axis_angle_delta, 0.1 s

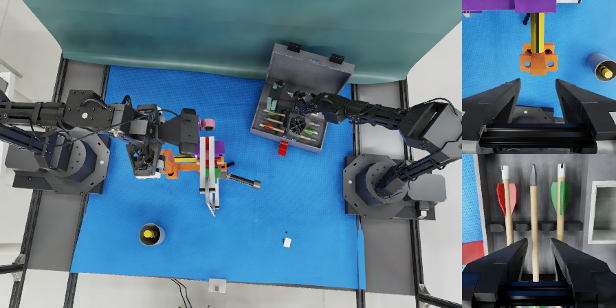R 188 -182 45, 6 27 -96, 97 -22 -1, 24. L -14 145 323, 1 -15 -99, -99 -10 1, 37. Camera -195 -21 1047, 25 1 -97, 8 -100 1

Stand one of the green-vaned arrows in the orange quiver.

right position: -0.5 -0.5 -0.3; rotation: -0.85 0.48 0.23 0.8; gripper: 2.0
left position: 0.0 0.0 0.0; rotation: 1.00 -0.04 0.06 0.1; gripper: 3.8
